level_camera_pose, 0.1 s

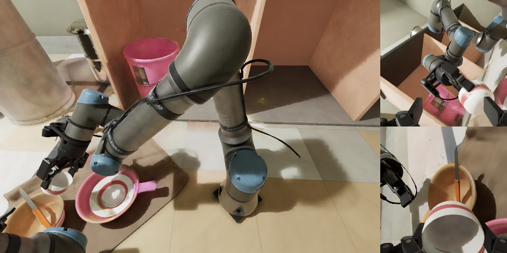R -447 517 260, -50 68 -54, 19 69 70, 78. L -533 460 186, 75 -18 64, 47 82 -32, 87. Camera 692, -2 72 69, 100 3 0
R388629315450568446519569570078 L367615297575482564547582468087

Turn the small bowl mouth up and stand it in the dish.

R393637315465582455549557566038 L367615297575482564547582468088
